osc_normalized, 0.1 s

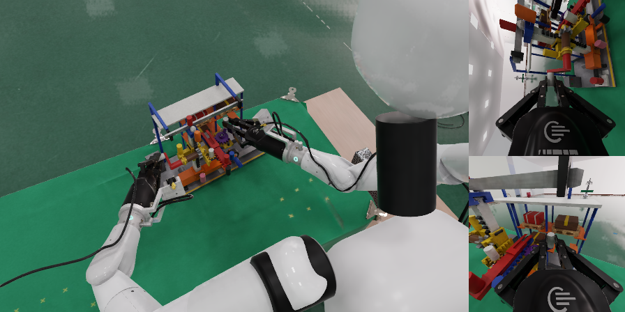R 635 20 187, 88 45 -17, 46 -89 0, 18. L 574 271 219, 81 -48 -33, -40 -5 -92, 16. Camera -133 351 1196, 52 -24 -82, -42 -91 0

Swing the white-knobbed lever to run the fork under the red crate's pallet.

[-0.018, -0.015, 0.001, 0.000, 0.000, 0.000, 0.77, 0.000, 0.000, 0.000, 0.000, 0.000, 0.000, 1.00]
